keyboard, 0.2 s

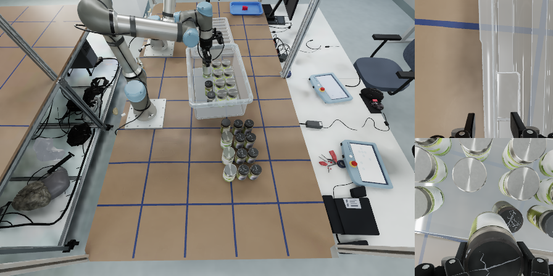R -17 754 982, 0 100 0, 27 0 -96, 58. L -10 900 1934, 0 100 -1, 10 -1 -99, 44. Camera 997, -1 87 50, 100 2 0

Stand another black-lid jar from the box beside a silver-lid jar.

R> d1 r13 s55 q9 x41
